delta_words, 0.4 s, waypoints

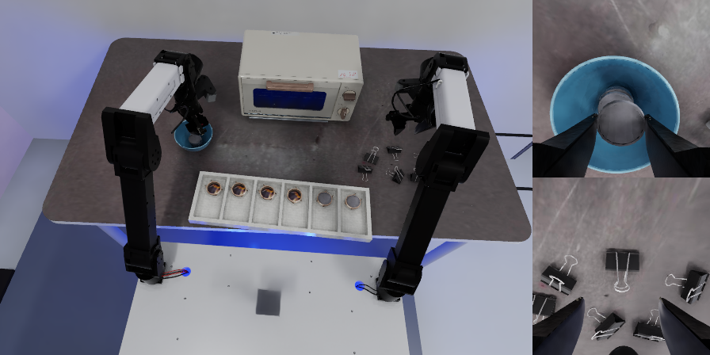R 426 752 581, 0 100 1, 99 0 10, 58. L -201 768 603, 3 100 2, 49 1 -87, 38. Camera 857, 1 87 49, 100 -2 0

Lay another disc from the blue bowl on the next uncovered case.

R right 0 open 1 L right 140 down 1 near 55 tipaway 0 close 12
